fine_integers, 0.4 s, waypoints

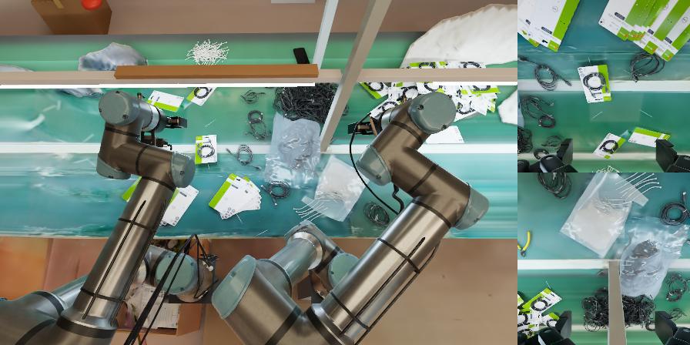R 376 -316 434, 49 0 -87, 0 100 0, 87. L 440 308 383, 50 0 -86, 0 100 0, 88. Camera -97 -4 1089, 46 2 -89, 1 -100 -1
37636,-31594,43450,68,26246,12,8693,43959,30756,38337,4,26145,68,8760

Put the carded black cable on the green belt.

37636,-31594,43450,68,26246,12,8693,52434,29209,23480,4,26165,71,8760
